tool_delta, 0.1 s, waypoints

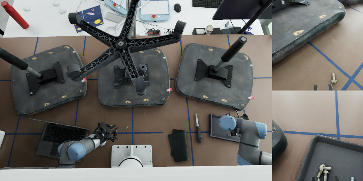R 624 1065 122, 57 82 6, 10 1 -100, 35. L -137 1041 103, 51 74 44, 71 -7 -70, 21. Camera 1131, 0 95 32, 100 0 0

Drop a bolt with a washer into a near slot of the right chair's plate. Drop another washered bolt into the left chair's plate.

R501500508501501498499 L467539533499511513501
